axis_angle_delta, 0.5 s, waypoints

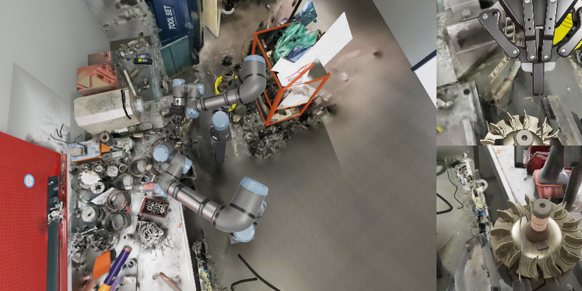R 283 -340 1058, 21 76 -62, 97 -23 5, 2. L 318 -261 1125, -8 -56 -82, -97 24 -6, 37. Camera 125 226 2312, -6 -31 -95, -98 19 0

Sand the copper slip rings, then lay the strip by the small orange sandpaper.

right position: 0.5 0.5 0.2; rotation: 0.19 0.97 0.12 0.2; gripper: 0.0
left position: -0.3 -2.1 -2.7; rotation: -0.05 -0.66 -0.75 0.1; gripper: 3.6
